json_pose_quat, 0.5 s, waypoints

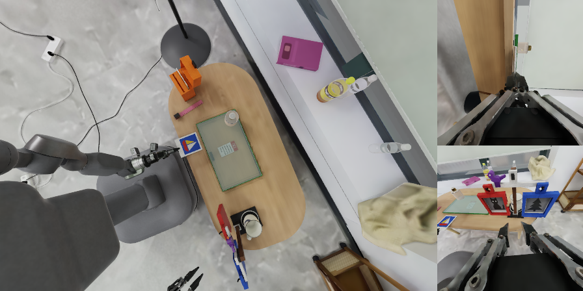R 167 -343 213, 81 15 -57, 19 -98 0, 29. L 222 170 6, 100 0 -4, 4 0 100, 3. Camera 411 54 841, 2 6 -100, 93 -37 0
{"right": {"position": [0.167, -0.343, 0.213], "rotation": [0.042, -0.882, -0.085, -0.462], "gripper": 0.029}, "left": {"position": [0.222, 0.170, 0.006], "rotation": [0.492, 0.510, 0.508, 0.489], "gripper": 0.003}}

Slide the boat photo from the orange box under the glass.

{"right": {"gripper": 0.030}, "left": {"position": [0.220, 0.171, 0.005], "rotation": [0.491, 0.511, 0.508, 0.489], "gripper": 0.060}}
